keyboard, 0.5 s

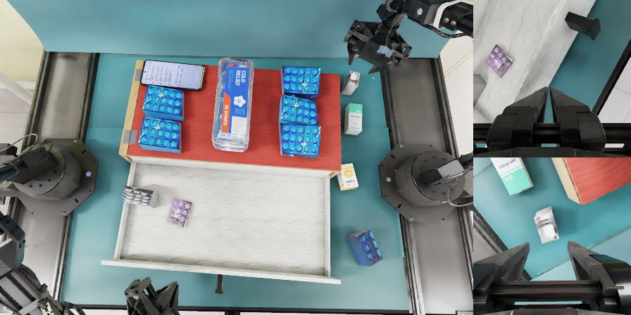R 336 707 457, -10 99 -14, -86 -1 51, 46. L -135 732 -92, 36 75 55, 42 39 -82, 2. Camera 806, 1 96 28, 100 -1 0

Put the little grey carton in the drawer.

R> d1 L> f16 i1 q1 x2
